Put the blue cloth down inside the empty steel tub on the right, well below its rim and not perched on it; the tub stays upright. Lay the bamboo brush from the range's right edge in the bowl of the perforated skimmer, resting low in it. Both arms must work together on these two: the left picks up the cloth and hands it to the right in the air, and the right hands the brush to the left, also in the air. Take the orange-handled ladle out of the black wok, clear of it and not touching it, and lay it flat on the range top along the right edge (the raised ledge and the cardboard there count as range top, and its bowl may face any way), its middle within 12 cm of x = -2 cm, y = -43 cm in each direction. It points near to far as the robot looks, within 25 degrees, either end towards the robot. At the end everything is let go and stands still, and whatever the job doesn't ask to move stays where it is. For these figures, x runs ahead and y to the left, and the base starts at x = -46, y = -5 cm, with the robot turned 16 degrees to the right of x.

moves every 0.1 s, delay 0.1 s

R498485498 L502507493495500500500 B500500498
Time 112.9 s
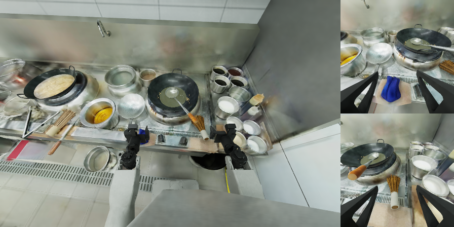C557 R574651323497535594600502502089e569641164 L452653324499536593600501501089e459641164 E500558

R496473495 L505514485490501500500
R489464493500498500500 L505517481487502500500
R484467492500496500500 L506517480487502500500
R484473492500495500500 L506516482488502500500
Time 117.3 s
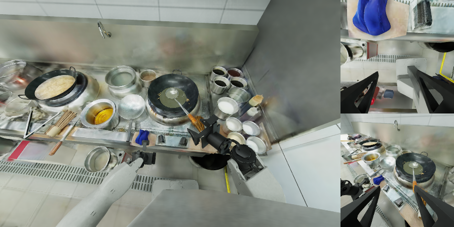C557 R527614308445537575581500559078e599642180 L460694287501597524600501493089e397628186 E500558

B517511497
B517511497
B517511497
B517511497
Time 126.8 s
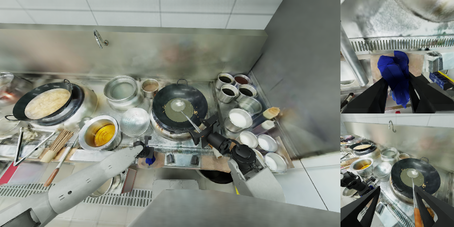C557 R529616308444537574580500560078e602644180 L465692295513598514599488493038e381615215 E500558

L519441518504493484500e481473512
L526446513504493482500e483475511
L525446516505493481506
L521446521506492482500
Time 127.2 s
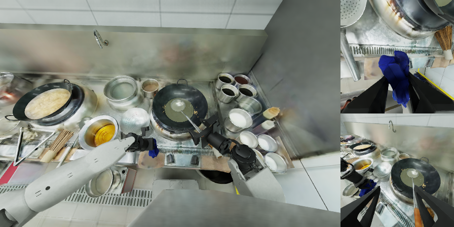C557 R529616308444537574580500560078e602644180 L473671302533592522594465503038e375608218 E500558

L524451515504492482500
L526454511504493482500
L528456512504493481500
L528457514504492481500
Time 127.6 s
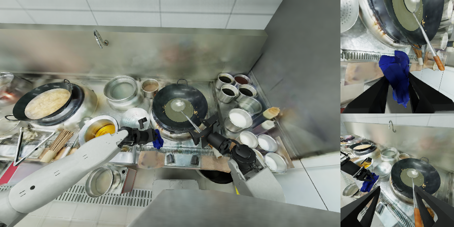C557 R529616308444537574580500560078e602644180 L482654308552580531581443511037e374606218 E500558

L529460517504492481500
L532463518504493481500
L532467519504493480500
L533469521505492480500
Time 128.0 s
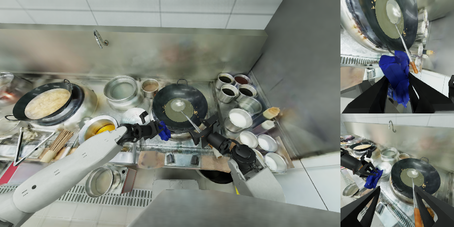C557 R529616308444537574580500560078e602644180 L493641316566563541563424516037e379612218 E500558

L531475522504492481500e536541494
L530479521503493482500e542544492
L524483516503494486500e537536492
L523485514503495487500e534530494
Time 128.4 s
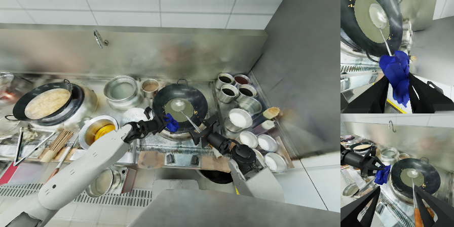C557 R529616308444537574580500560078e602644180 L502635323573547550544412518037e390624216 E500558

L520486513503496489500
L516485513503496490500
L513487511502496492500e527519496
L510488508502498494500e525517494
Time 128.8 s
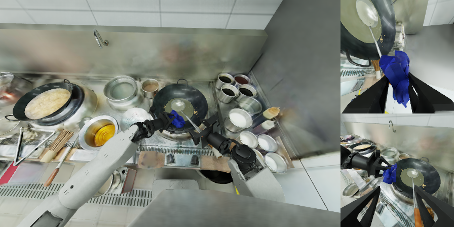C557 R529616308444537574580500560078e602644180 L508633328575537555532407519037e400633215 E500558

L509488506502498494500
L509490503502499495500
L506491505502498496500
L506490506502498496500e520511495
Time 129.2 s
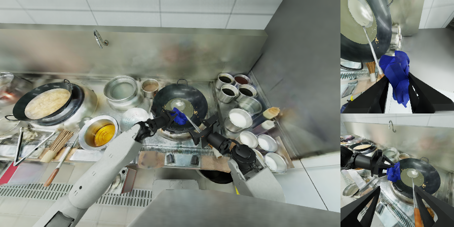C557 R529616308444537574580500560078e602644180 L510631330575532558527405518037e407638213 E500558

L507490505502498496500e523513494
L508490504502499495500
L505492502501500497500
L501493501
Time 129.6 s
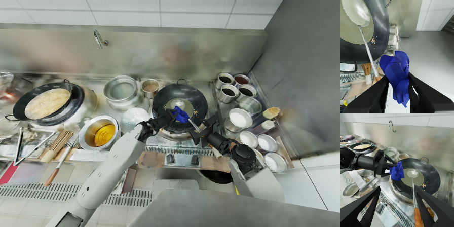C557 R529616308444537574580500560078e602644180 L513630331575528559522404518037e412641212 E500558

L500493500
L500493500
L500493500
L501493501
L500494500
L500495500
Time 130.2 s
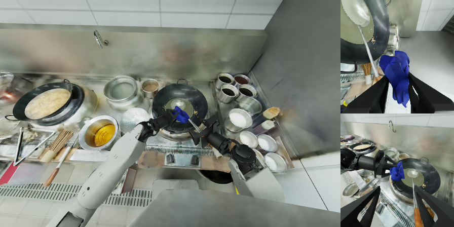C557 R529616308444537574580500560078e602644180 L513630331575528559522404518037e412641212 E500558

L500496500
L500498501
hold
L500498501
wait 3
R494507507
R488515515500499499500
